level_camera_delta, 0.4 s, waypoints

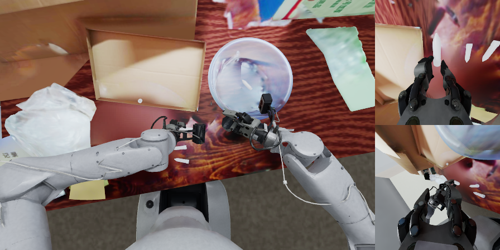R 138 627 94, -78 40 48, 17 87 -46, 38. L -26 742 58, 24 92 31, -1 32 -95, 15. Camera 850, 1 99 10, 100 -1 0

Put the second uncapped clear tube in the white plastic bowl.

R445519445465534545501 L510448508557531470485
